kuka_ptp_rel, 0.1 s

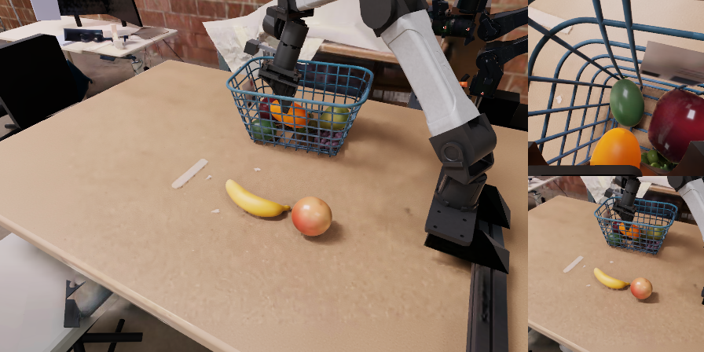R joints -25 137 117 -67 -22 -46, 420 -156 107, 20 32 -93, 39 -89 -22, 50. Camera 68 552 515, 40 -66 -63, -86 -50 -2

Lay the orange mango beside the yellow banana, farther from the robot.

PTP_REL {A1 0.31, A2 -1.48, A3 1.11, A4 -0.25, A5 0.07, A6 2.07}
GRIP(8.0)
